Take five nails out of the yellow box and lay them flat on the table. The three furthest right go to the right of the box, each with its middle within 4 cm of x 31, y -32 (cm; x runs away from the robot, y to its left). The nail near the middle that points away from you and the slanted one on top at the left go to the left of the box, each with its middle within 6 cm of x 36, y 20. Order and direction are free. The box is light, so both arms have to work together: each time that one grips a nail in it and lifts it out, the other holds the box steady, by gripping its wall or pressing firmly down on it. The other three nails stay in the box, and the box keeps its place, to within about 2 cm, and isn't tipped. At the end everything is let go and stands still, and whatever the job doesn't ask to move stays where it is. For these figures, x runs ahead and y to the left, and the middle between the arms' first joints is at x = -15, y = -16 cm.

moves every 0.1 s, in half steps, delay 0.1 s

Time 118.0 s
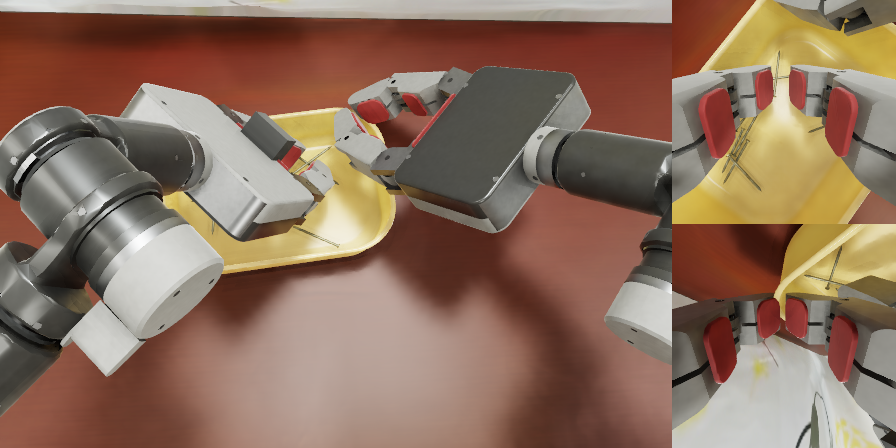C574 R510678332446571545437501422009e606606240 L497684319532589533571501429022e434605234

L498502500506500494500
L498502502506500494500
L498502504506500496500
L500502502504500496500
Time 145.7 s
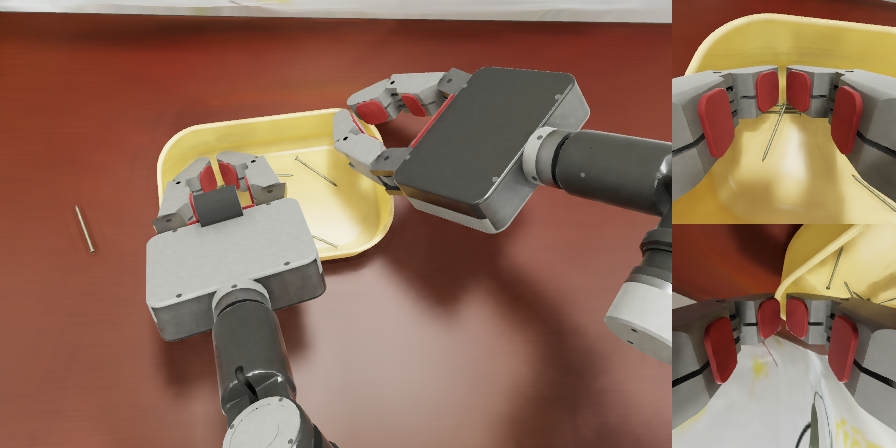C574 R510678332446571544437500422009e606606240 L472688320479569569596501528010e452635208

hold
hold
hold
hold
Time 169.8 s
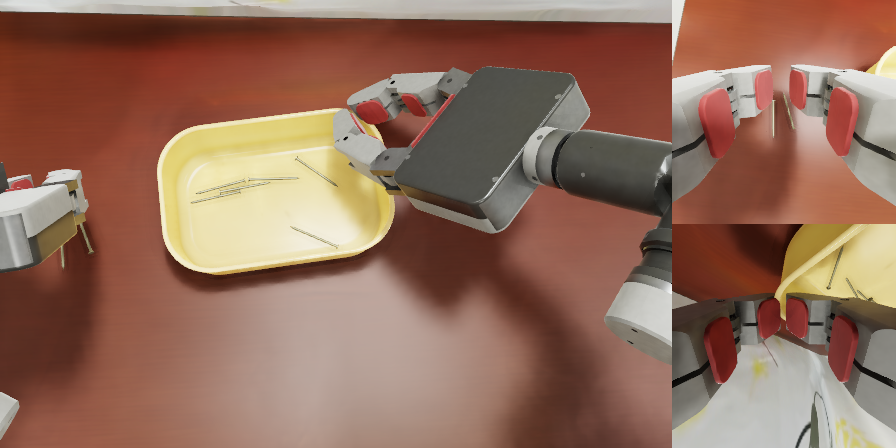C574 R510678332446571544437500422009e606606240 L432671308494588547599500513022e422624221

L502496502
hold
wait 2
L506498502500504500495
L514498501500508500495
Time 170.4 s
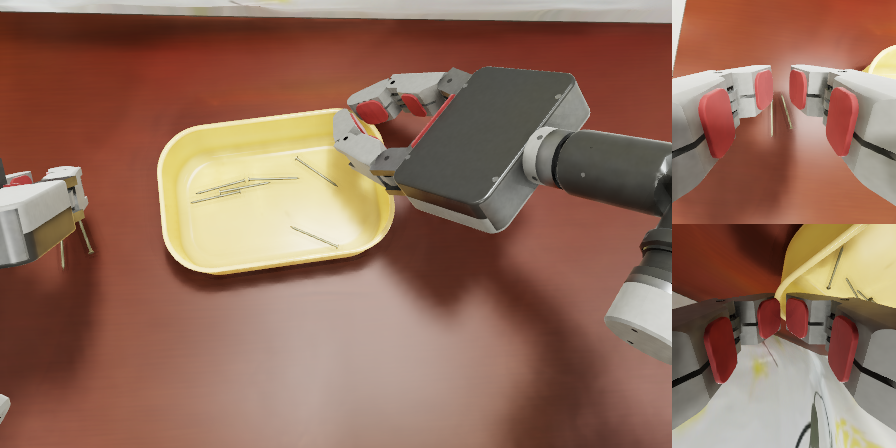C574 R510678332446571544437500422009e606606240 L432670308494588546599500512020e423623222

L530498502500514500500
L542496505498520500500
L555494506496528502500
L565492505498532502500
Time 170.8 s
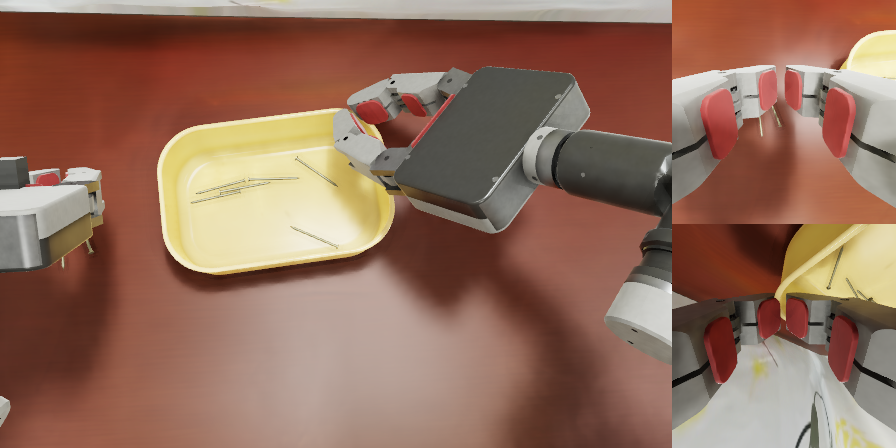C574 R510678332446571544437500422009e606606240 L439670308500589546600500499017e423621223

L571492507498534500500
L573494507496536500500
L569494507496534500500
L567498507496534500500
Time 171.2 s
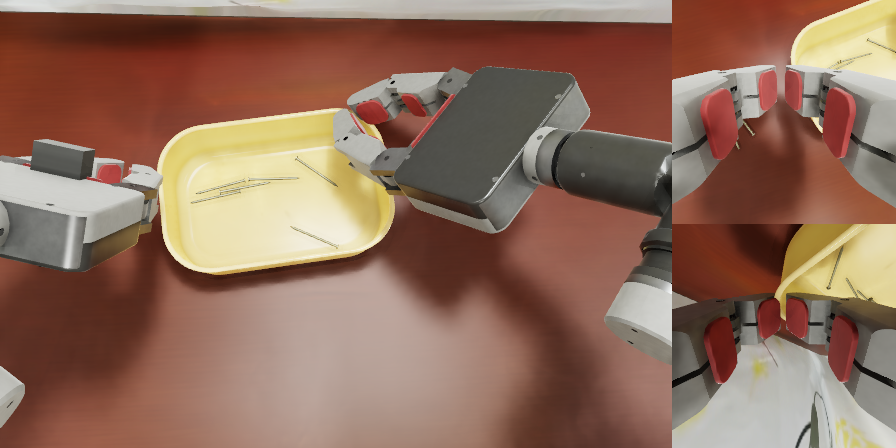C574 R510678332446571544437500422009e606606240 L455668310512590542596500472017e424617227

L553500508498532500500
L541502507498530500500
L539504507498530502500
L539504507498530502500
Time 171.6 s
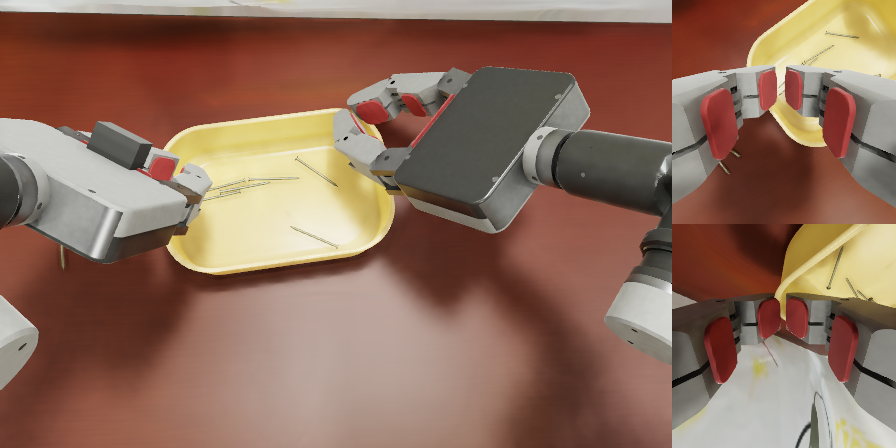C574 R510678332446571544437500422009e606606240 L467669311521591536586500449017e425611231

L537508507498530502500
L535510507498530502500
L531514506498528500500
L525518508498524500500
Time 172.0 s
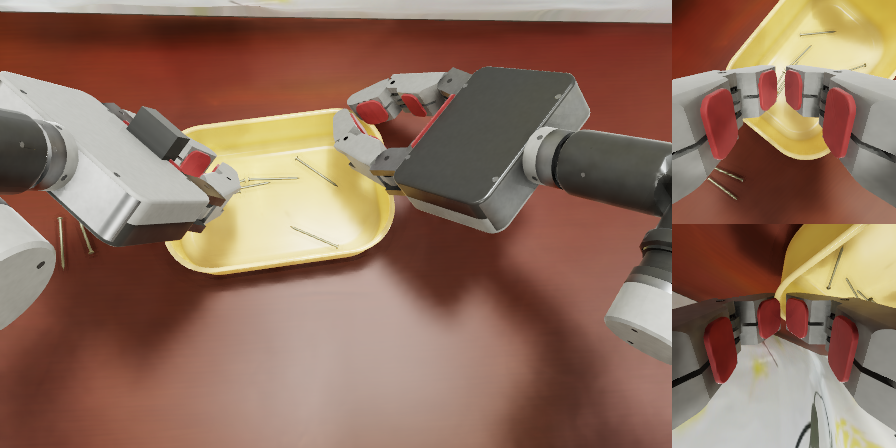C574 R510678332446571544437500422009e606606240 L475671312527592529572500430017e427605234

L519530507498520502500
L515538507498518502500
L508530503498514502500
L504518502498508502500
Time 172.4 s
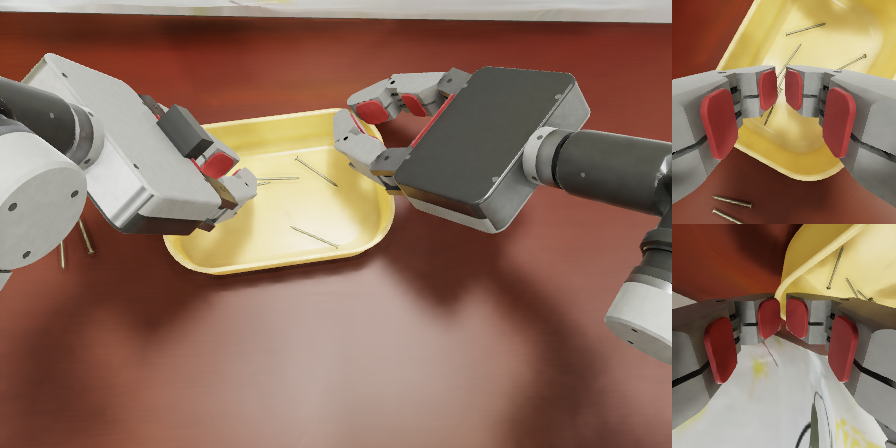C574 R510678332446571544437500422009e606606240 L478678314530593523560500420017e429600236

L504508502
L500500500
hold
hold
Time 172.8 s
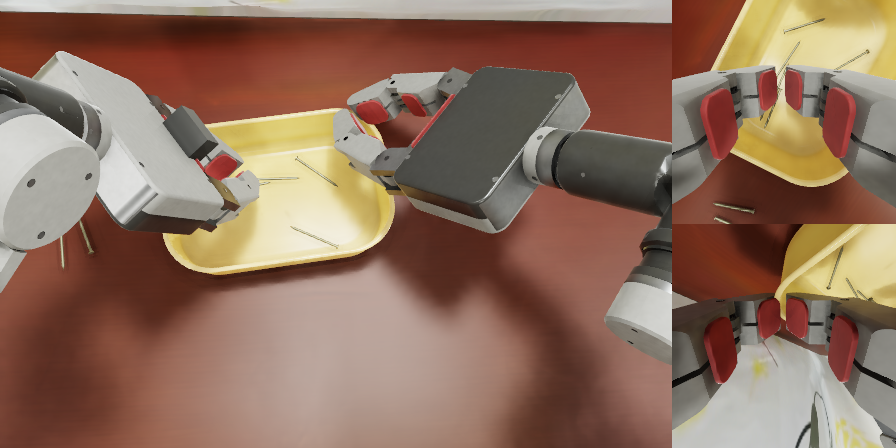C574 R510678332446571544437500422009e606606240 L479680314530593521558500419017e430598236

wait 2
L512506503502500498500
L524512504504500496500
L536520503505500492500
L545524507507500489500
L538528505504500494500
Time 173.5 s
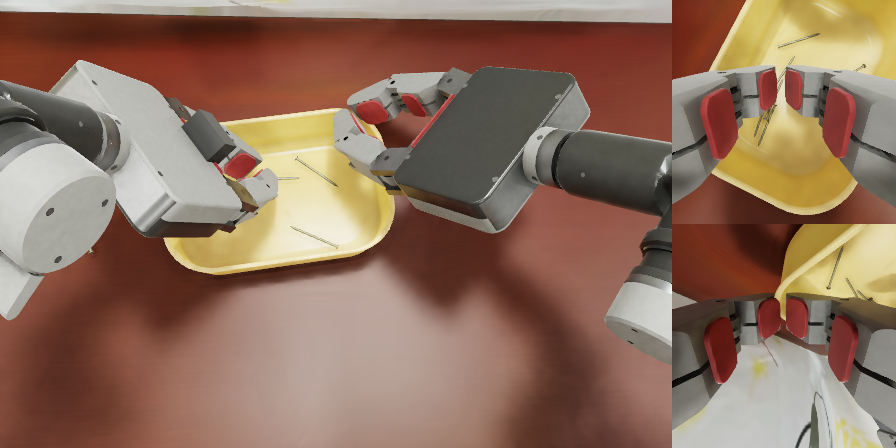C574 R510678332446571544437500422009e606606240 L485682316535590525558500418017e431602235

L531530506502500496500
L518522505
L506516502
L502510500
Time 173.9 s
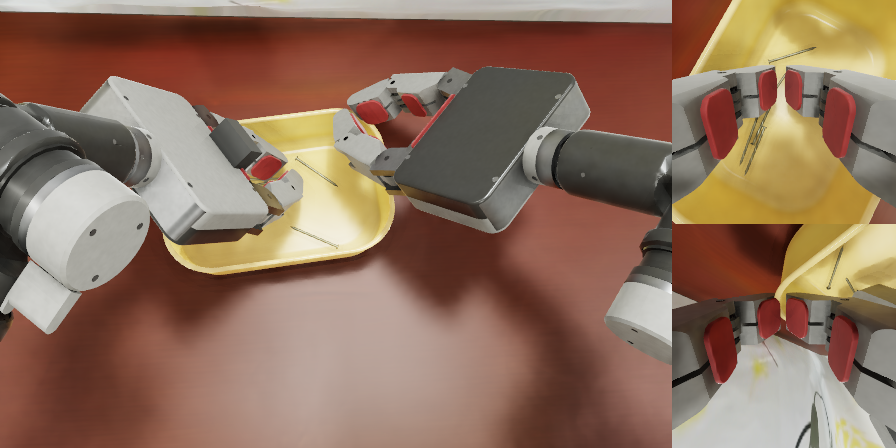C574 R510678332446571544437500422009e606606240 L491687317538589527558500418017e433606234

L500506500
L500506500
L500506500
hold
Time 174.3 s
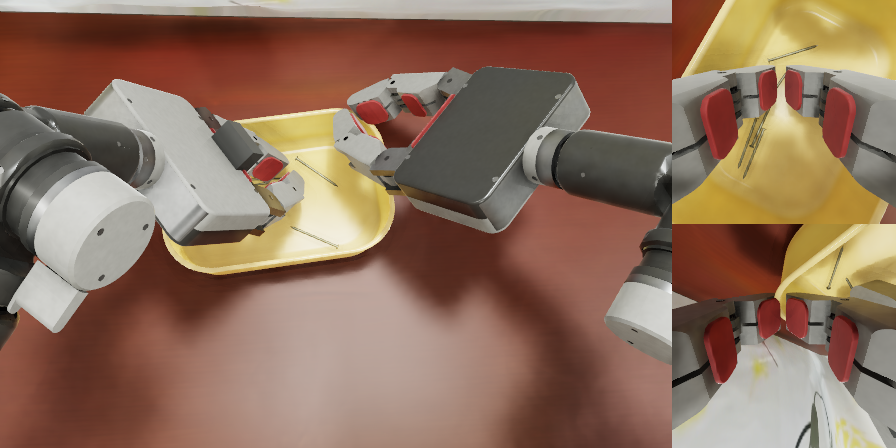C574 R510678332446571544437500422009e606606240 L491688317538589527558500418017e433606234

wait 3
L502500500
L506500500
L510500499
L512500499
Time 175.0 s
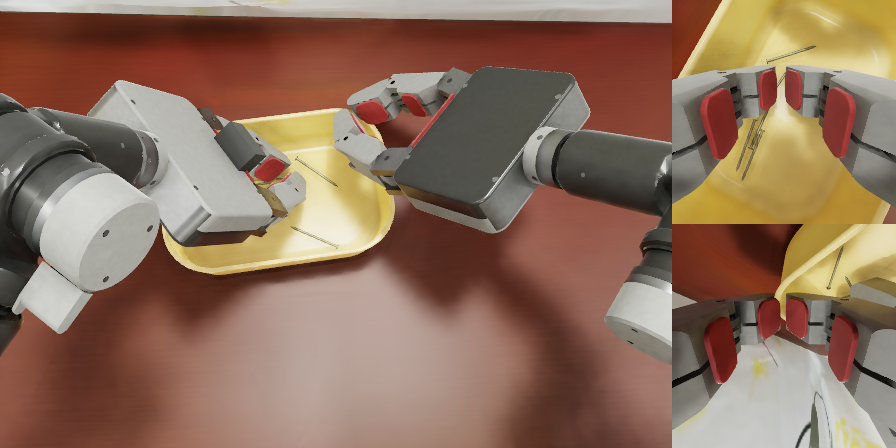C574 R510678332446571544437500422009e606606240 L492688317537589527558500418017e434606234

L514500501
L514500501
L512500499
L508500499
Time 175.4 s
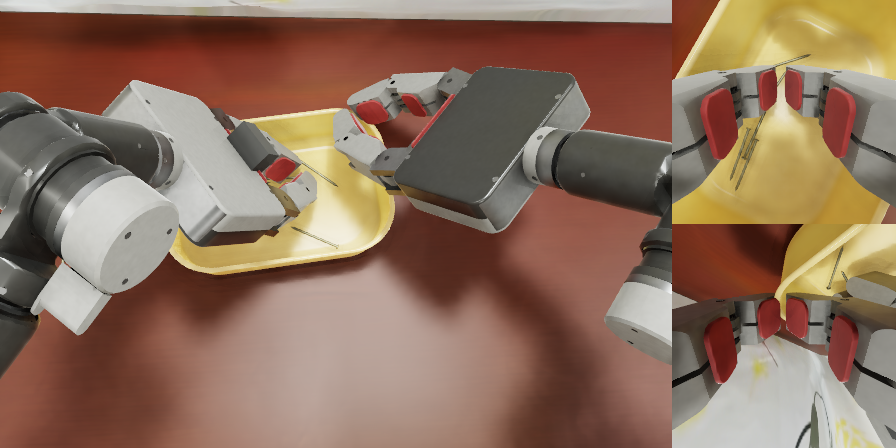C574 R510678332446571544437500422009e606606240 L495688317538589527558500418017e435606234

L504496500
L500494502
L498490502
L496488500
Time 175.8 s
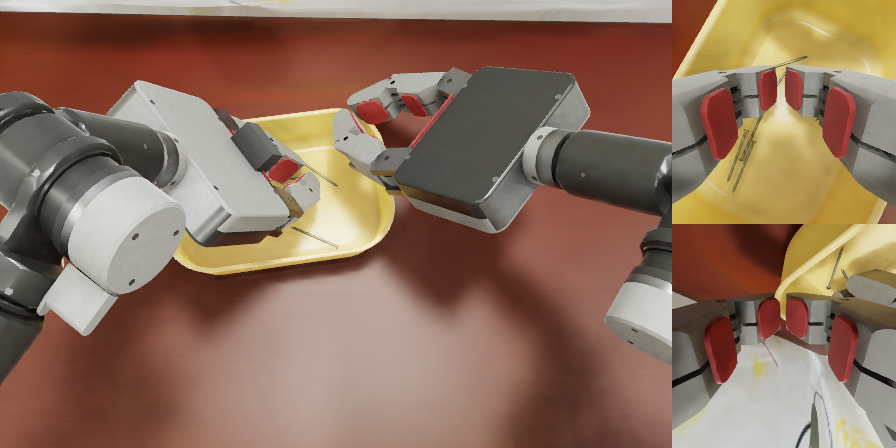C574 R510678332446571544437500422009e606606240 L495688317537589526558500418017e436605234

L494494498
L494498500
L494498500
L494498500
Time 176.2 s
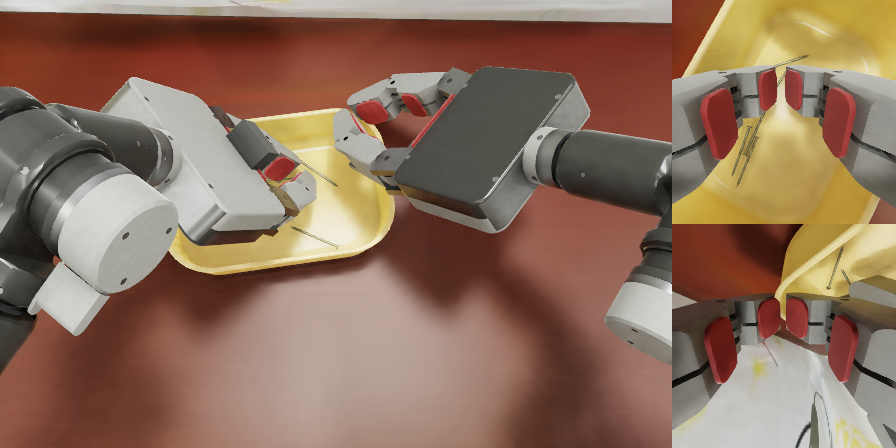C574 R510678332446571544437500422009e606606240 L494687317537589527558500418017e435605234

L494498500
L494500500
L496500500
hold
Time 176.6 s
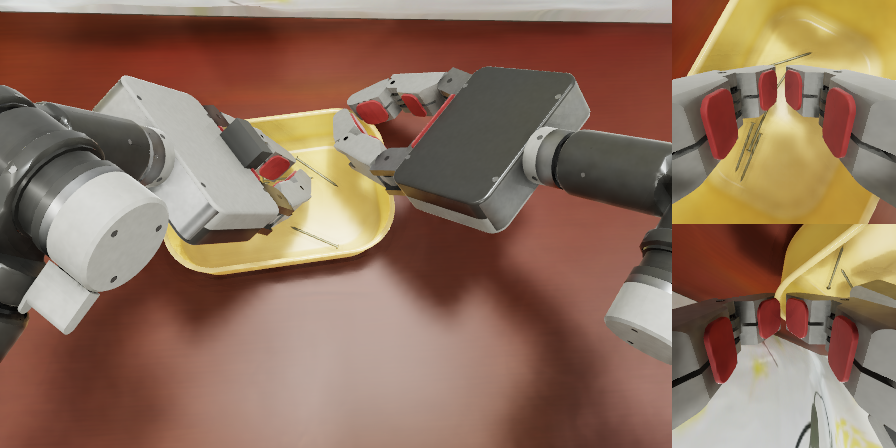C574 R510678332446571544437500422009e606606240 L493686317537589527558500418017e434605234

L498500500
L496500500
L494500500
L494500500
L496500500
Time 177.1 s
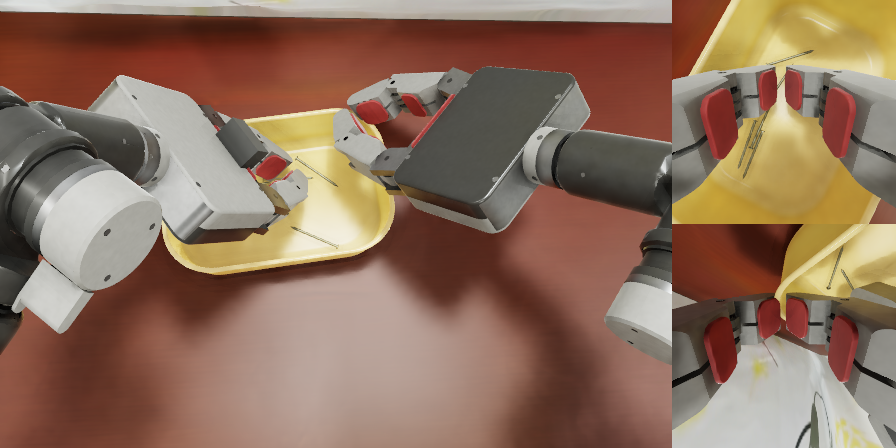C574 R510678332446571544437500422009e606606240 L492686317537589527558500418017e434605234

L496500498
L496502498
L494502500
hold
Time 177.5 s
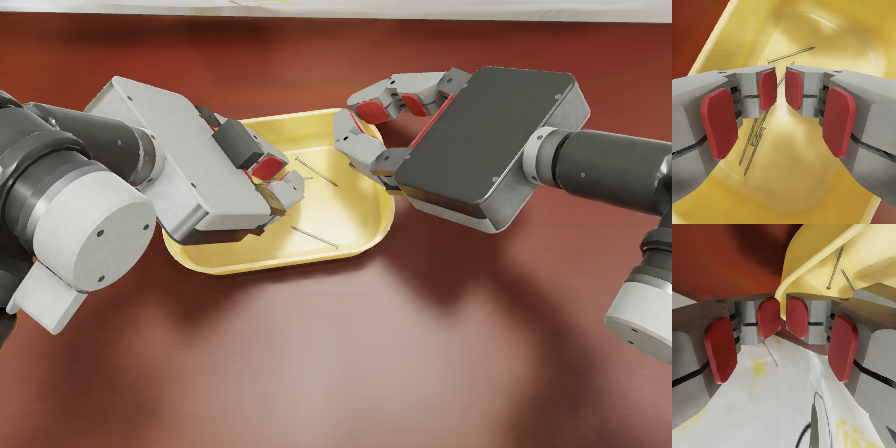C574 R510678332446571544437500422009e606606240 L491687317537589527558500418017e433606234

hold
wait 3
L500500498
L498502498
L498502498
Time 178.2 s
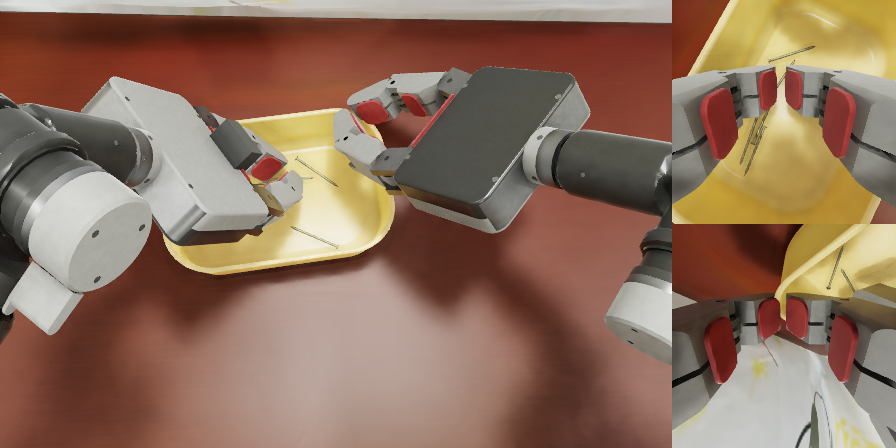C574 R510678332446571544437500422009e606606240 L491687317537589527558500418017e433606234

L498502496
L498502496
L498504498
L500504500
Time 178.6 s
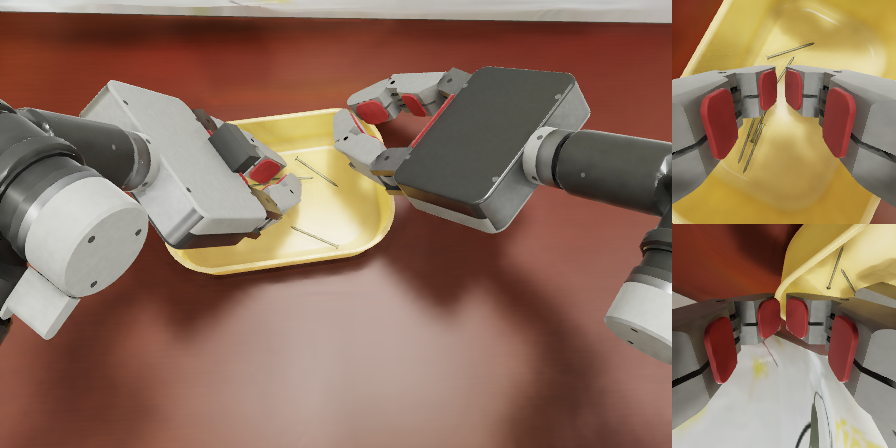C574 R510678332446571544437500422009e606606240 L490687316537589527557500418017e432607233

hold
L500502498
L500504498
L500504500
L500504500
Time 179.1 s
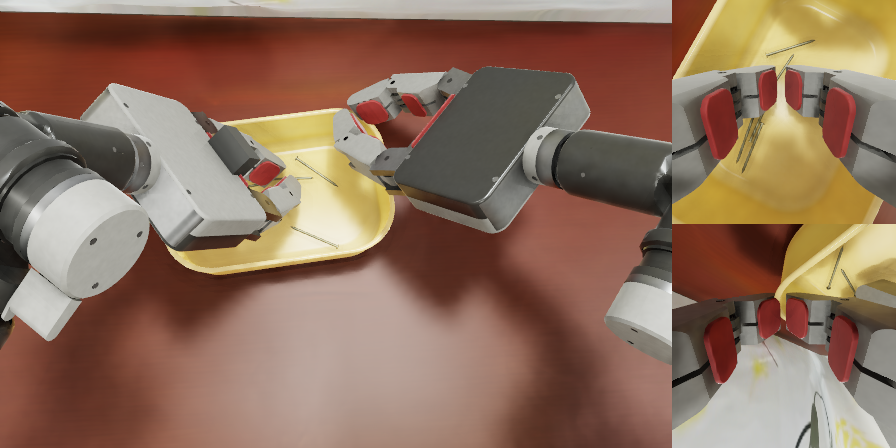C574 R510678332446571544437500422009e606606240 L490688316537589526558500418017e432607233

hold
L500502500
hold
hold
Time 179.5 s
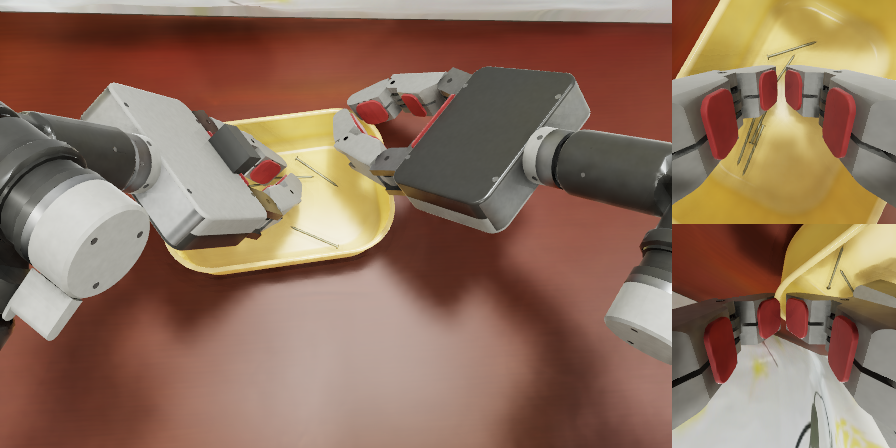C574 R510678332446571544437500422009e606606240 L490688317537589527558500418017e432607233

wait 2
L500500498504500496500
L500500498507500491500
L498502498507498489500
L500500498507500489500
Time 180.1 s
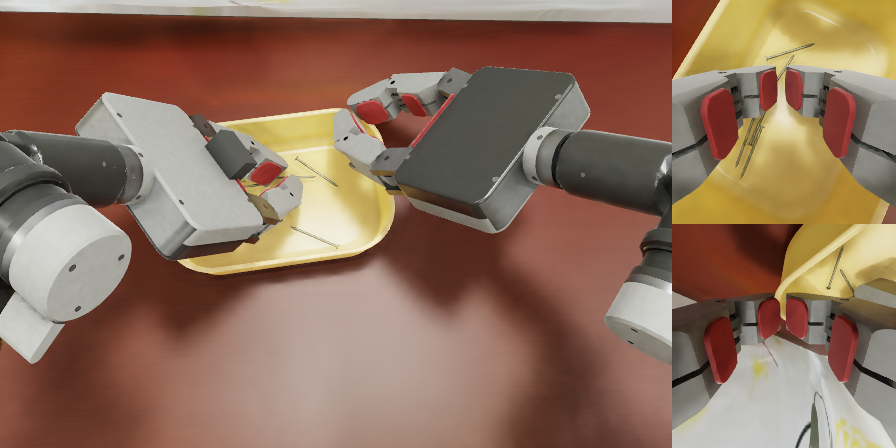C574 R510678332446571544437500422009e606606240 L491688316541586530557501418017e429612230

L502502498504500494500
L504502498502500496500
L504500500
L504500500
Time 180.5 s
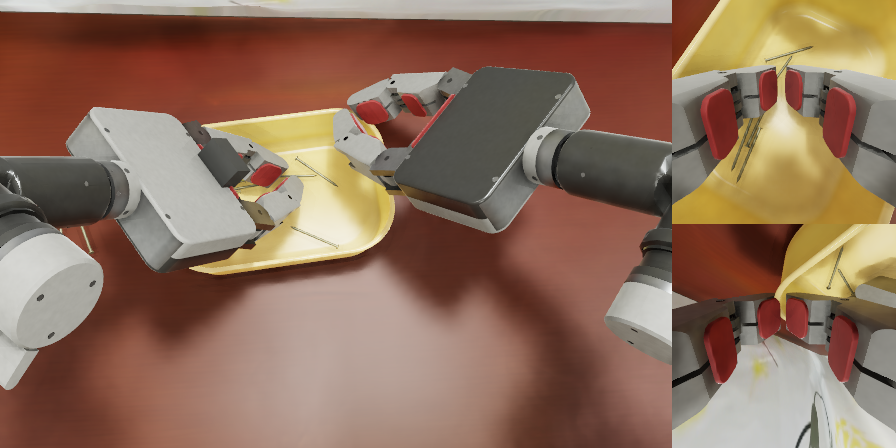C574 R510678332446571544437500422009e606606240 L491688316545583532558501418017e426617227

L504498500502500498500
L504500500
hold
L504500500502500498500
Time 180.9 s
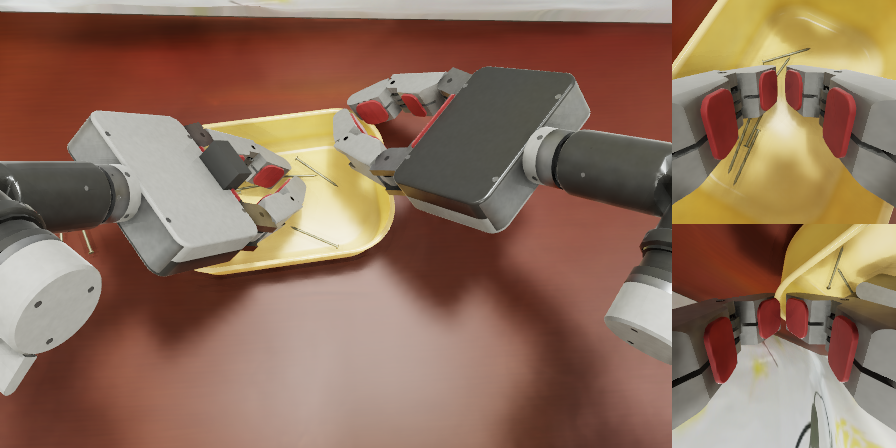C574 R510678332446571544437500422009e606606240 L492688316546583533558500418017e426618226

L506500500
L504500500502500498500
L504500500
L504500500500500498500
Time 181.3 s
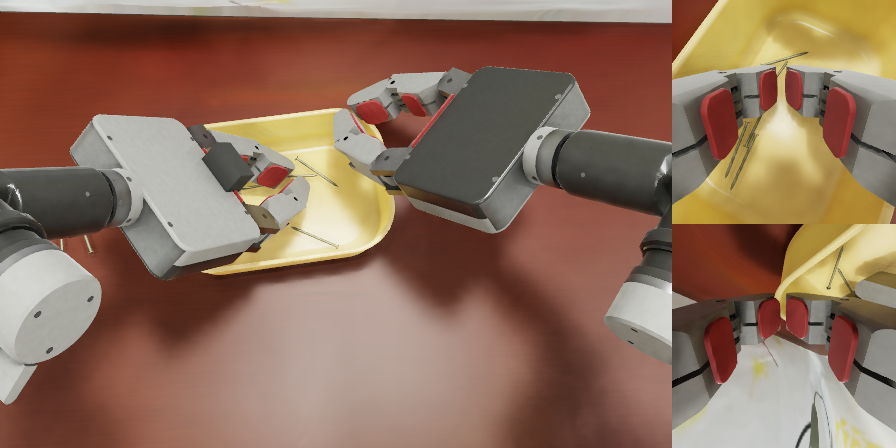C574 R510678332446571544437500422009e606606240 L493688316547581534557501418017e426619226

hold
hold
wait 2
L502492500
L504486500
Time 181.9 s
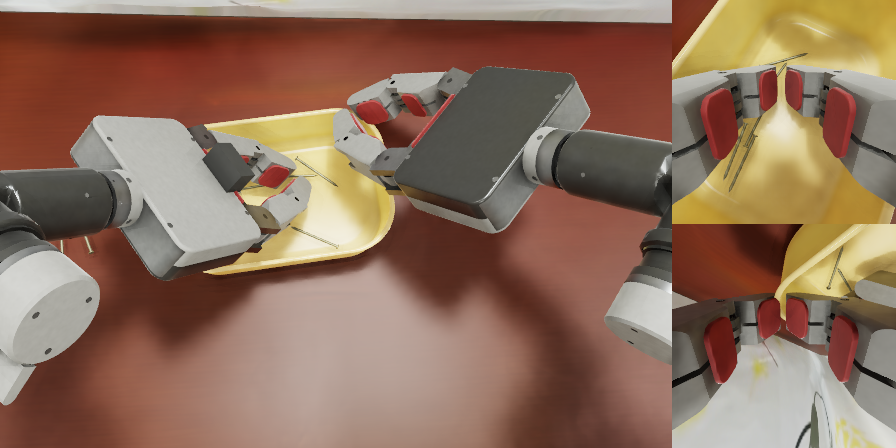C574 R510678332446571544437500422009e606606240 L493688316548581534557500418017e426619225

L520490502501506492500
L535494505501512486500
L536498505499512486500
L539498507501514486500
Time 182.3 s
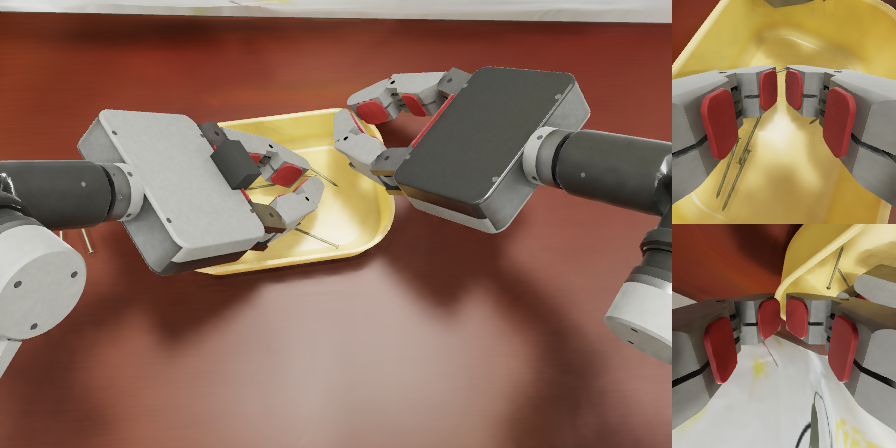C574 R510678332446571544437500422009e606606240 L498687316555578531552497415017e426617227

L528498504501510488500
L518496505499506492500
L510498503
L504498502
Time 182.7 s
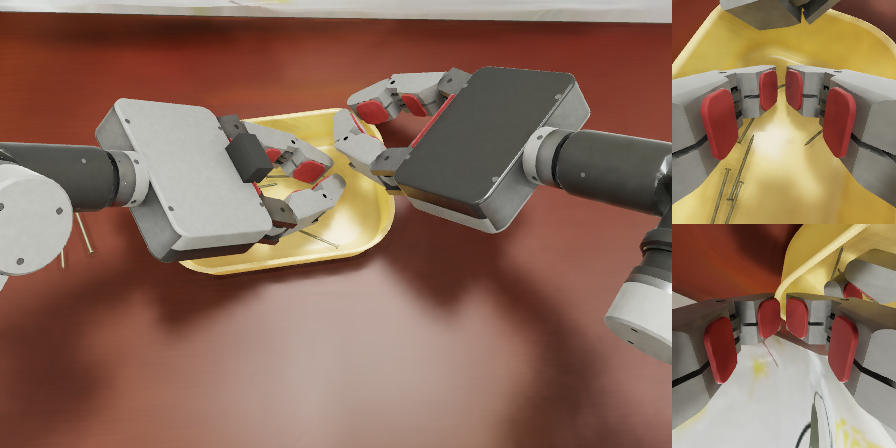C574 R510678332446571544437500422009e606606240 L503687317562573527546494411017e428612230

hold
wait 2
L500500502
L498500504
L498500504
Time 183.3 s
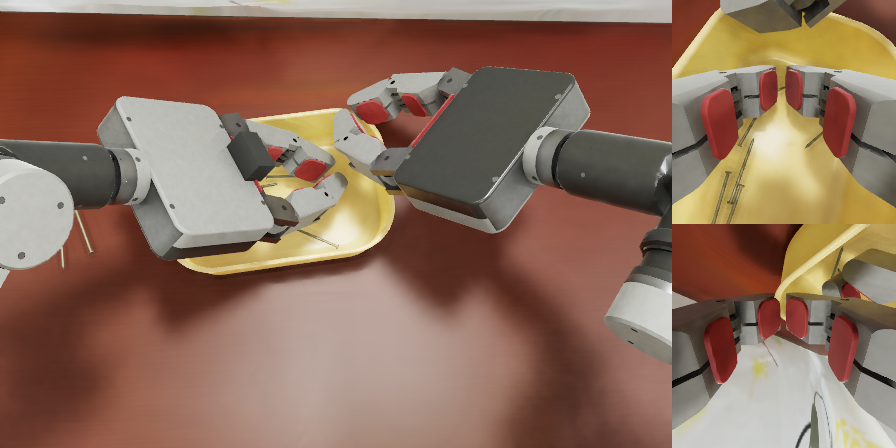C574 R510678332446571544437500422009e606606240 L504687317563573527546493411017e428611231

L500500504
L500500506
hold
L500502500
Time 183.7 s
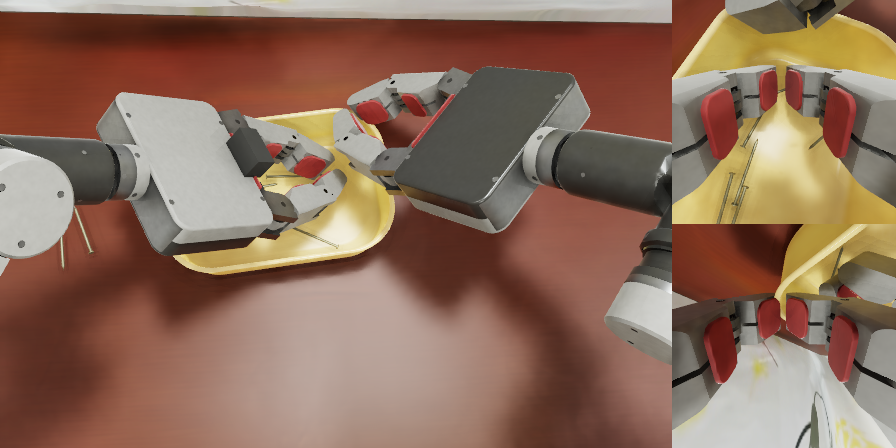C574 R510678332446571544437500422009e606606240 L504687318563573527546493411017e429610231

L500504500
L500504500
L500504500
L500506500
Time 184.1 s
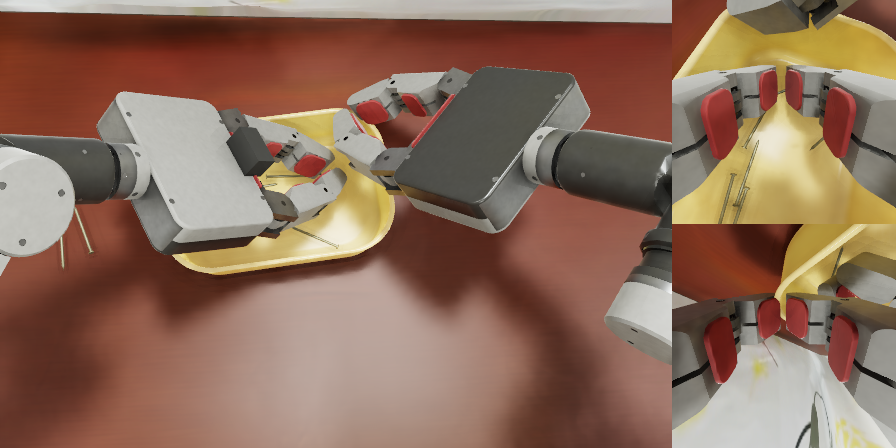C574 R510678332446571544437500422009e606606240 L504687318563573527546494411017e429610231

L500506500
L500502500
hold
hold
